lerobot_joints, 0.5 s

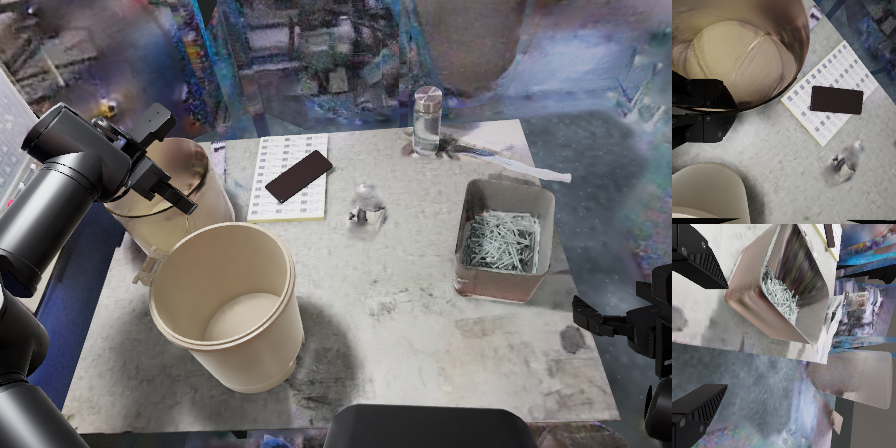R joints 5 -14 -21 -139 12 73 48, 478 -346 127, 78 20 -59, 26 -97 1, 108. L joints 68 127 71 -64 46 54 -58, 605 419 221, 28 -17 -95, -65 -76 -6, 5. Camera 11 14 939, 60 12 -79, 7 -99 -10
{"right_j1.pos": 5.2, "right_j2.pos": -14.0, "right_j3.pos": -20.7, "right_j4.pos": -138.6, "right_j5.pos": 11.9, "right_j6.pos": 73.0, "right_j7.pos": 48.4, "right_grip.pos": 100, "left_j1.pos": 68.0, "left_j2.pos": 127.4, "left_j3.pos": 71.0, "left_j4.pos": -64.1, "left_j5.pos": 45.7, "left_j6.pos": 54.5, "left_j7.pos": -57.9, "left_grip.pos": 4}

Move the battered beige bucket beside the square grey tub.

{"right_j1.pos": 5.2, "right_j2.pos": -14.0, "right_j3.pos": -20.7, "right_j4.pos": -138.6, "right_j5.pos": 11.9, "right_j6.pos": 73.0, "right_j7.pos": 48.4, "right_grip.pos": 100, "left_j1.pos": 66.7, "left_j2.pos": 123.1, "left_j3.pos": 73.2, "left_j4.pos": -72.2, "left_j5.pos": 46.8, "left_j6.pos": 48.5, "left_j7.pos": -58.1, "left_grip.pos": 0}
